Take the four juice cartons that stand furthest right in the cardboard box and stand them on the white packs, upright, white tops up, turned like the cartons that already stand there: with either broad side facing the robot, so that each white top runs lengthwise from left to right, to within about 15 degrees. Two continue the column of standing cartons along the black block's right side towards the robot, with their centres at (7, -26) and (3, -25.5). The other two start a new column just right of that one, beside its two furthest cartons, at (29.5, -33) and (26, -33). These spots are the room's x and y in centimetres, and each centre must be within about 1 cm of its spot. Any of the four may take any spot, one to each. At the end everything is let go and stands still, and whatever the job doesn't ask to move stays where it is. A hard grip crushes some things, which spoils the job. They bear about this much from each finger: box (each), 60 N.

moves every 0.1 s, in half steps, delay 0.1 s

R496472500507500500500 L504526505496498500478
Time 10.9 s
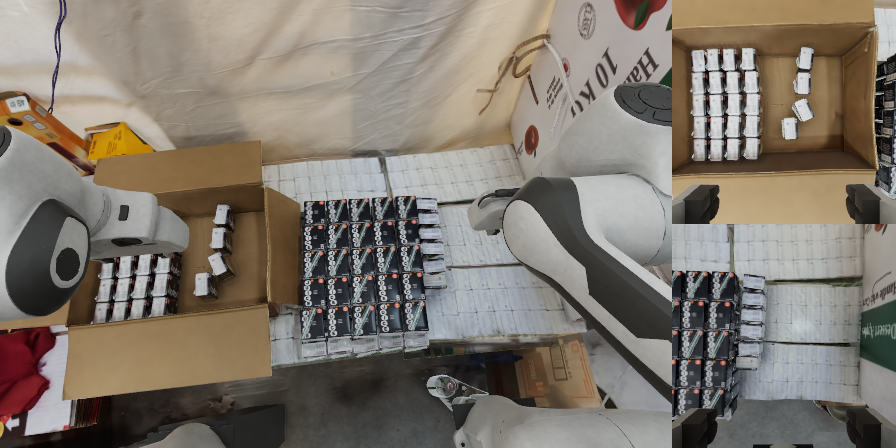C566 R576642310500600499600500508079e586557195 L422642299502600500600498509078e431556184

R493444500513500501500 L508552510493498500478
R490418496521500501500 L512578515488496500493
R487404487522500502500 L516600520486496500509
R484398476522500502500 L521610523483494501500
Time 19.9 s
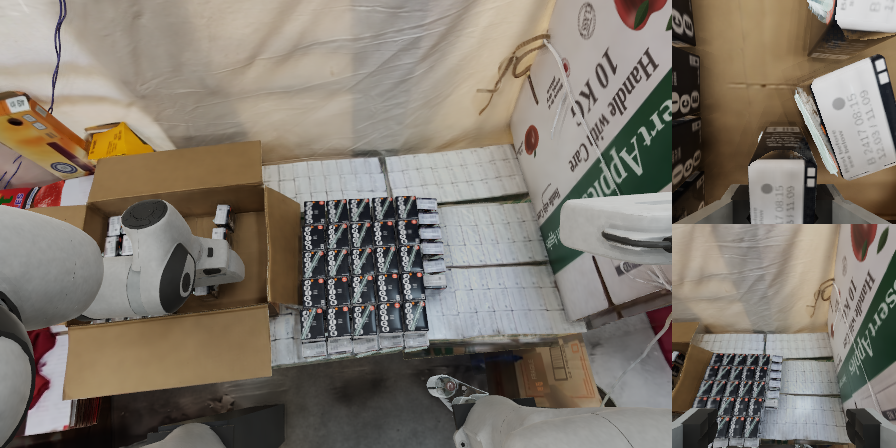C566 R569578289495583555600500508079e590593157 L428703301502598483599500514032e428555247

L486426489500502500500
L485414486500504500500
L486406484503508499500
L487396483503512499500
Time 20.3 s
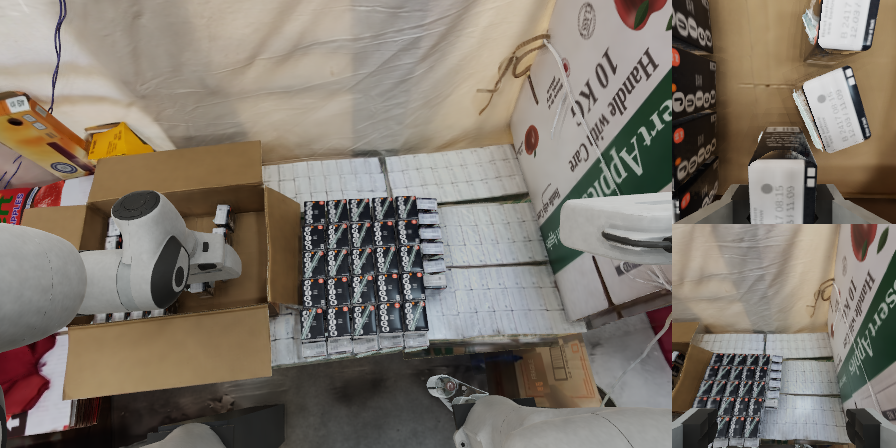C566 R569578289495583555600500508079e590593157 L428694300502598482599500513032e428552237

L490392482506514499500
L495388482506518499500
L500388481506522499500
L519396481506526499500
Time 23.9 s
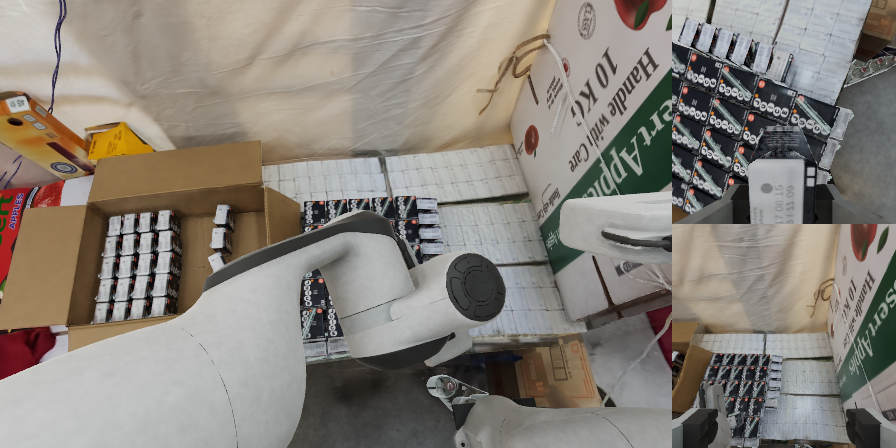C566 R569578289495583555600500508079e590593157 L532665285490598516534519408032e448553230

L604518516508522514500
L603522517508522514500
L604524518508522514500
L601532519509522515500
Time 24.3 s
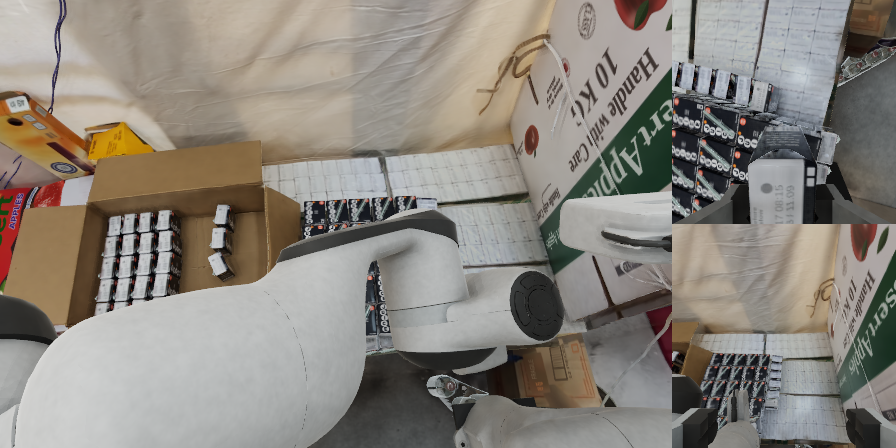C566 R569578289495583555600500508079e590593157 L546667283487597520521522405032e456558239

L600540521509522515500
L581558525510518514500
L562576530510516514500
L534590536510510511500
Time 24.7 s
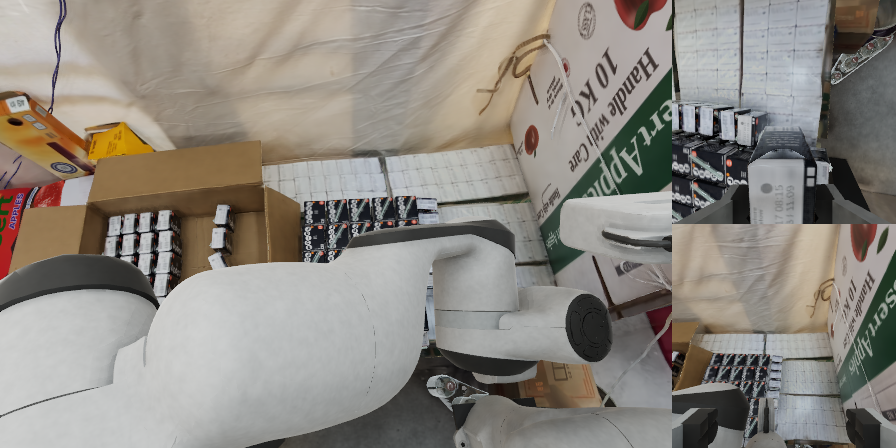C566 R569578289495583555600500508079e590593157 L558674281485596523508524403032e465564247

L515598540511506509500
L508570540510502506500
L505562541511500502500
L503552540510500499500
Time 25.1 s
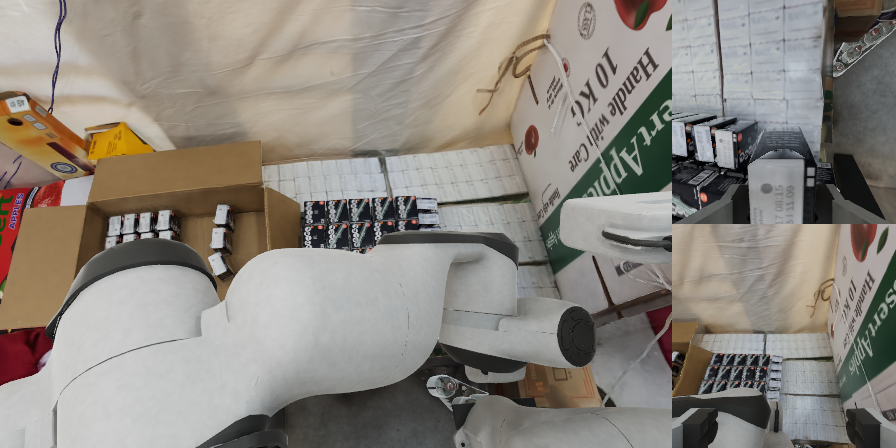C566 R569578289495583555600500508079e590593157 L558687282481595523504525403032e471571252

L503548540512500500500
L504536535510500499500
L503534533510500499500
L504532531510500499500
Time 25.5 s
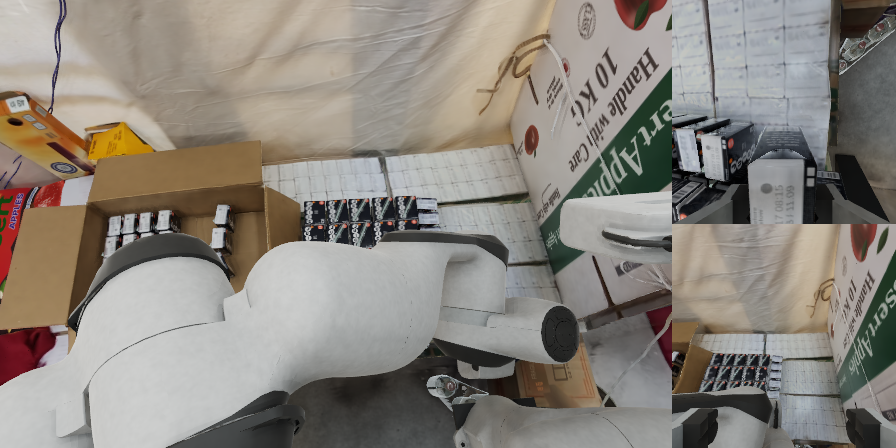C566 R569578289495583555600500508079e590593157 L557693284481595524504525403032e472573254

L503530533510500499500
L503528533510500499500
L504528531510500499500
L504526531510500499500
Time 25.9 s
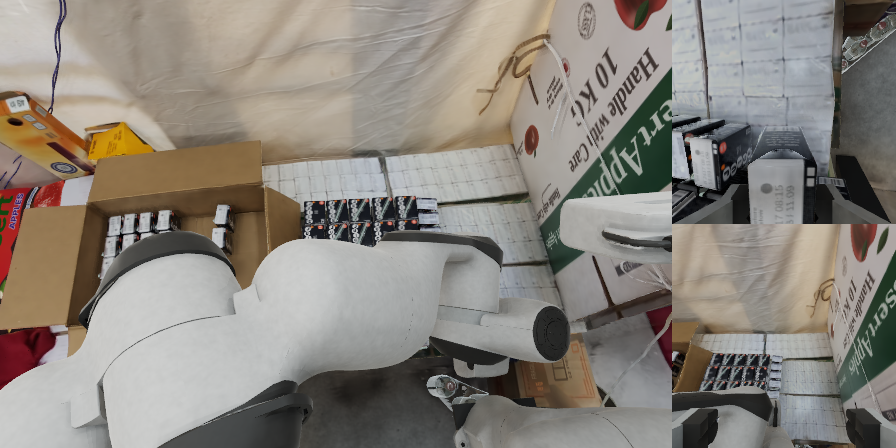C566 R569578289495583555600500508079e590593157 L557696284481595524504525403032e473575256

L502526530510502499500
L502524530510502499500
L505518529510500499500
L505512529510500499500
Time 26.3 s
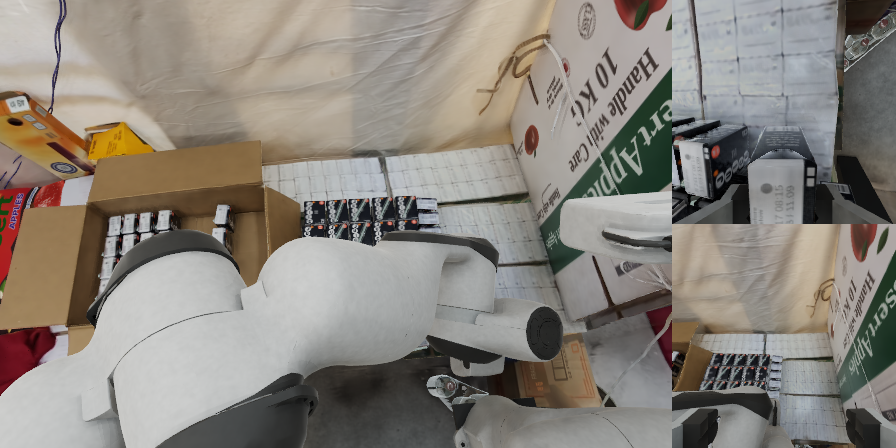C566 R569578289495583555600500508079e590593157 L556699285481595524504525403032e474576256

L506508528510500499500
L506506528510500499500
L508506529510500499500
L508506529510500499500
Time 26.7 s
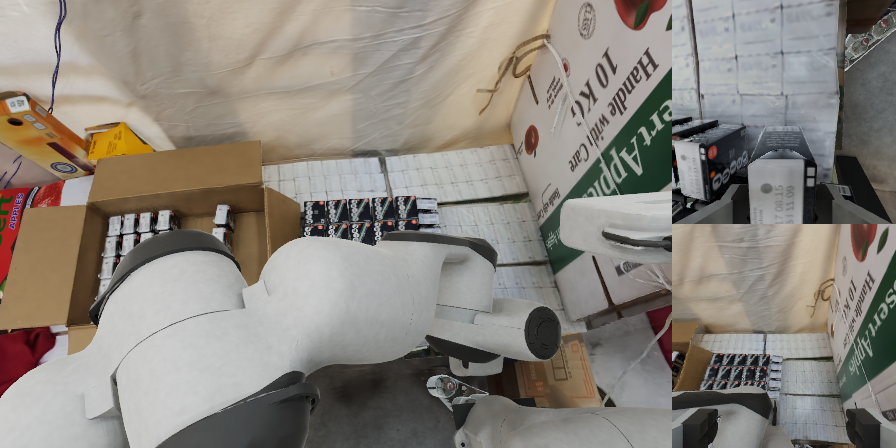C566 R569578289495583555600500508079e590593157 L556699285481595525504526403032e474576257

L508506524507502500500
L507506516
L505504508
L503502502
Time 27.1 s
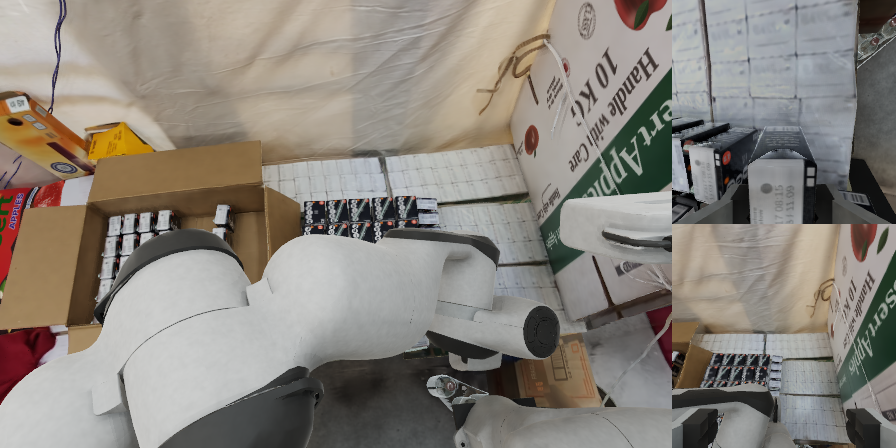C566 R569578289495583555600500508079e590593157 L557700288481594528504529404032e475577257

hold
hold
L498496499
L497496501
